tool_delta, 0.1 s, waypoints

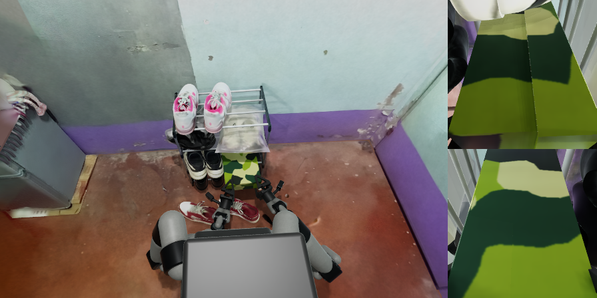R 141 1173 555, -52 0 86, 1 100 0, 81. L 9 1174 530, 27 -4 96, -1 -100 -4, 89. Camera 1448, -2 84 54, 100 2 0

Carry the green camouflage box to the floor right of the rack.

R499500500500500500460 L499500513505500500501
